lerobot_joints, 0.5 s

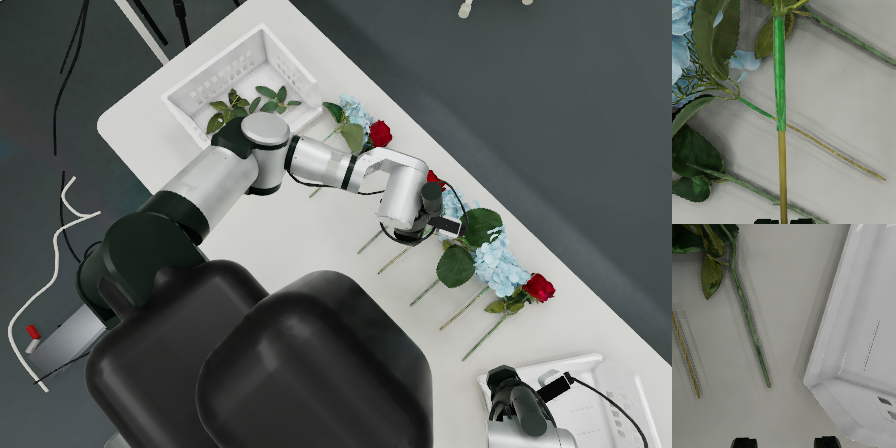R joints 2 -77 7 -129 -43 65 -28, 281 -371 219, 33 -9 -94, -27 -96 0, 23. L joints -71 33 -58 -83 58 68 91, 397 3 182, 13 -27 -95, -89 -45 0, 3. Camera 153 20 1056, 13 13 -98, 72 -69 0
{"right_j1.pos": 1.9, "right_j2.pos": -77.2, "right_j3.pos": 6.6, "right_j4.pos": -129.1, "right_j5.pos": -43.2, "right_j6.pos": 65.4, "right_j7.pos": -27.8, "right_grip.pos": 27, "left_j1.pos": -70.7, "left_j2.pos": 32.8, "left_j3.pos": -58.3, "left_j4.pos": -83.1, "left_j5.pos": 58.0, "left_j6.pos": 68.4, "left_j7.pos": 90.9, "left_grip.pos": 3}

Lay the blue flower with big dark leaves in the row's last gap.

{"right_j1.pos": 1.9, "right_j2.pos": -77.2, "right_j3.pos": 6.6, "right_j4.pos": -129.1, "right_j5.pos": -43.2, "right_j6.pos": 65.4, "right_j7.pos": -27.8, "right_grip.pos": 27, "left_j1.pos": -71.4, "left_j2.pos": 32.9, "left_j3.pos": -56.8, "left_j4.pos": -79.1, "left_j5.pos": 58.1, "left_j6.pos": 67.7, "left_j7.pos": 89.8, "left_grip.pos": 0}
